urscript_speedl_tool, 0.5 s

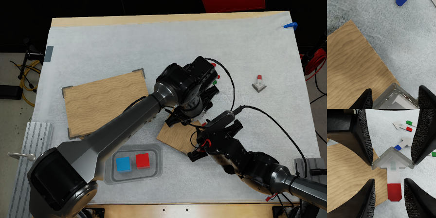R 97 733 225, -30 61 74, 82 -23 52, 29. L 76 728 265, 25 97 8, 81 -25 52, 44. Camera 837, -2 93 36, 100 2 0

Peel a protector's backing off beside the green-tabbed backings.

speedl(in_tool([-0.004, 0.006, 0.000, 0.00, 0.00, 0.00]), a=5) # right
rq_move(255) # right
speedl(in_tool([0.000, 0.000, 0.000, 0.00, 0.00, 0.00]), a=5) # left
rq_move(254) # left
